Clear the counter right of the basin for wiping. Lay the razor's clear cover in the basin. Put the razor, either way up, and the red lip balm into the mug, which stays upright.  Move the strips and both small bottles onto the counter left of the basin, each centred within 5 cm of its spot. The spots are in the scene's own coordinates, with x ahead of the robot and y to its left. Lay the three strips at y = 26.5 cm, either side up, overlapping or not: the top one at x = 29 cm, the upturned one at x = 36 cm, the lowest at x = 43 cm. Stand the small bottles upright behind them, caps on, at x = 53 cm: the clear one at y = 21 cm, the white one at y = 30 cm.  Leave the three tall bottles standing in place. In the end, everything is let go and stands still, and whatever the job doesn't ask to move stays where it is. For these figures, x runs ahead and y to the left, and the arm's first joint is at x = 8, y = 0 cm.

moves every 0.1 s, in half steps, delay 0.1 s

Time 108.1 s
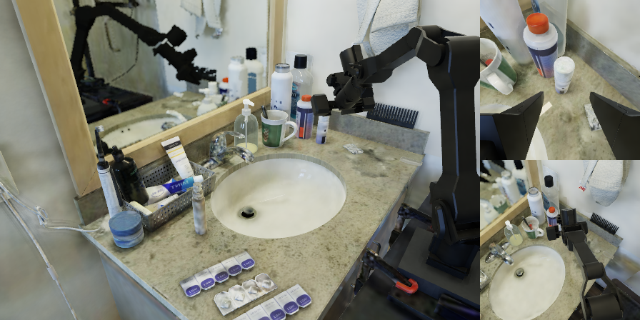C530 R571600491488572568598500518060

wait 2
R498508510
R496518517
R496522521
R496522521
R497520523
R497520523
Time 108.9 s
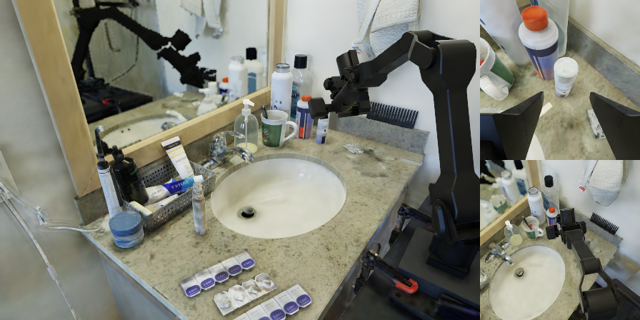C530 R570605496487572568598500518060

R497520514
R498516516
R495518519
R494522522
R496522521
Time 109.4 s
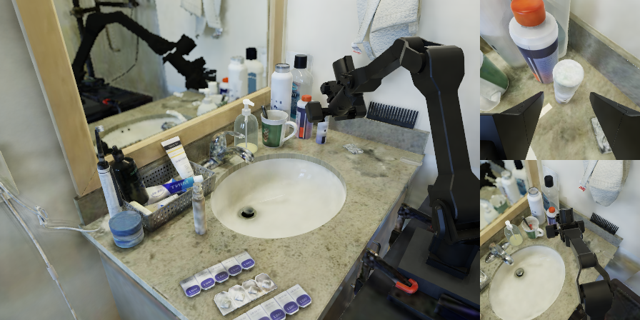C530 R569610500487573568598500518060

R496522521
R496522521
R496514517
R498512512
R502510510
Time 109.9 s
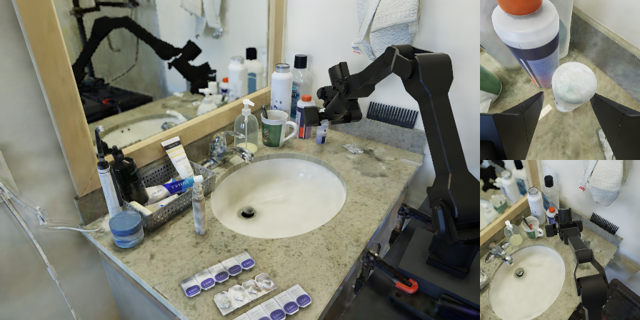C530 R568615504487573568598500519060

R501506506500500500462
R499502503500500500462
R500500500500500500477
R500500500500500500491
R503498501501500502492
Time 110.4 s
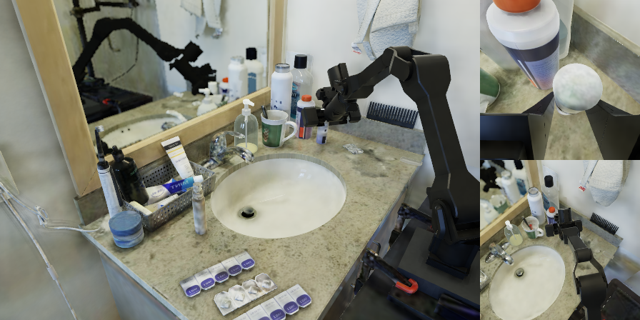C530 R568615505487573568598500519031

R502502499500500500492
R505482487
R505460476
R507444456
R512436442
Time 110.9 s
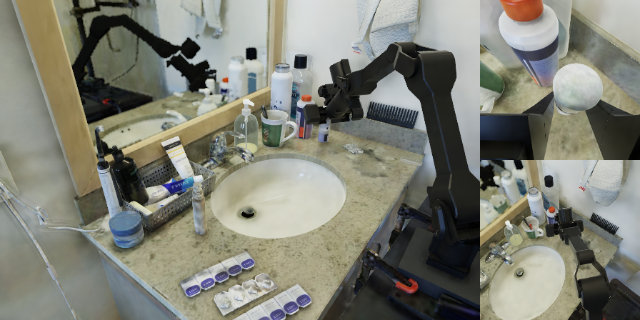C530 R569609501487573567598500518031

R514442431
R512446427
R515450424
R515452424
R513452423
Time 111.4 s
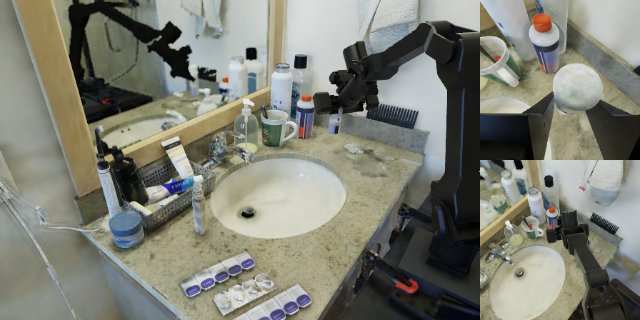C530 R572595483487573568598500518031

R514450422
R509472455
R504492485
hold
hold
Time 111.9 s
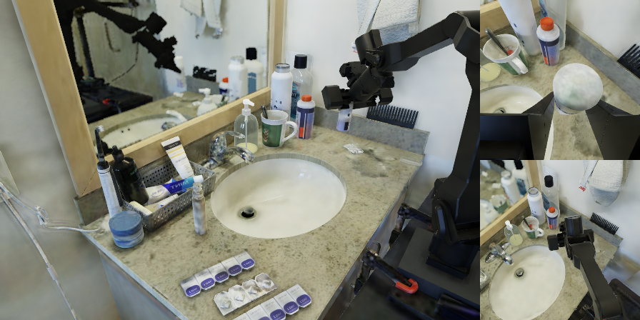C530 R574588473487572568598500519031

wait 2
R491498499
R469504494500494500490
R440508487500488500490
R409514476498482501490
R384520463498478501490
R362522448498474501490
R350524430497470499490
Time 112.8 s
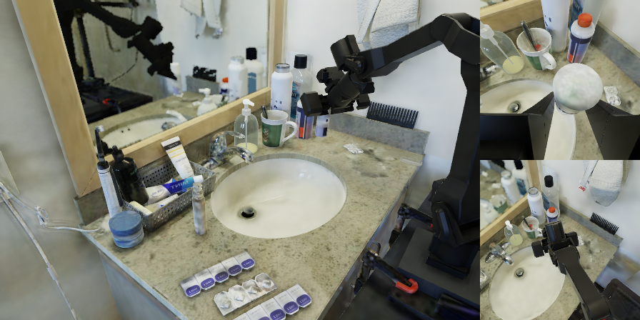C530 R553591467478573565595501532031

R340524412500466500490
R338526391500464500490
R342530370498462501490
R349530352498462501490
R362528337500462500490
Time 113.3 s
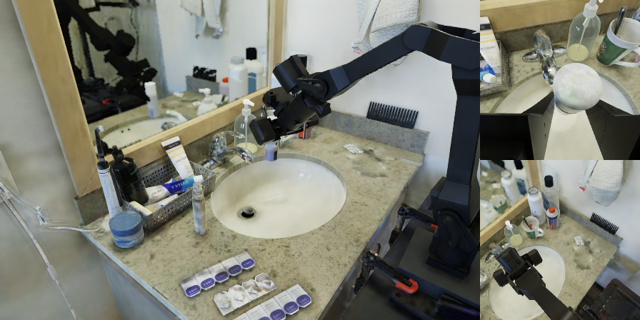C530 R514598441459573555581501559031

R380526327500462500490
R398528319500460500490
R417526318500462500490
R439526322500464500490
R458522335500468500490
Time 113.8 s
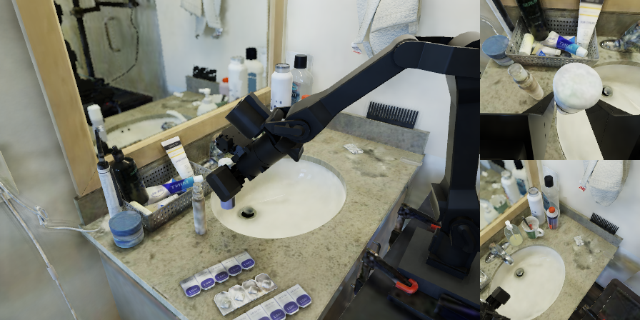C530 R486605392442573537554500584031

R473520351500472500490
R485516369501476502490
R494514396500482500490
R498508425500486500490
R501506456500492500490
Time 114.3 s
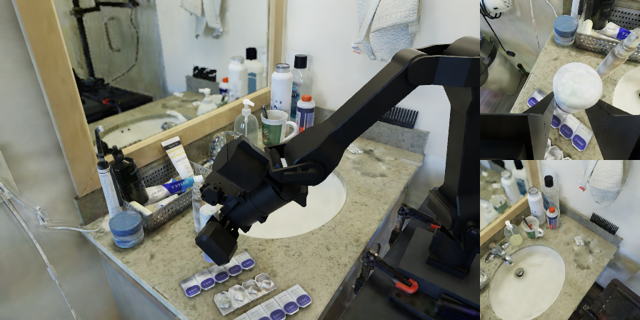C530 R482608362436573525536500593031

R500504485
hold
hold
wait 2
R488500503
R478502505
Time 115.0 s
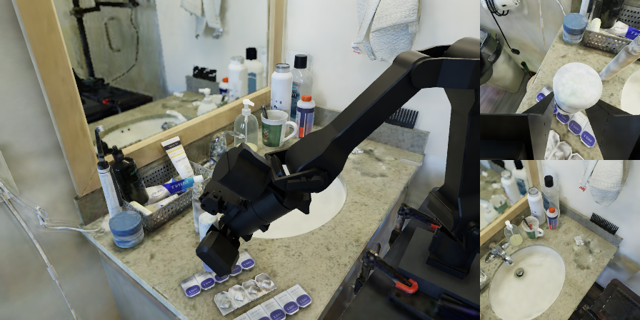C530 R482609361436572524535500594031

R472502506
R473506507
R470506506
R471504508
R483504505
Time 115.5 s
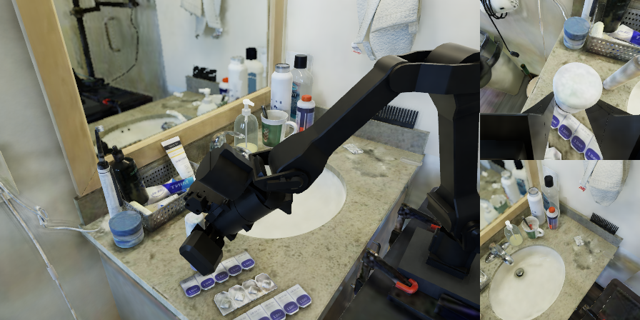C530 R474610362436573524535500594031

R483504505
R476504506
R470504506
R470502506
R470504506
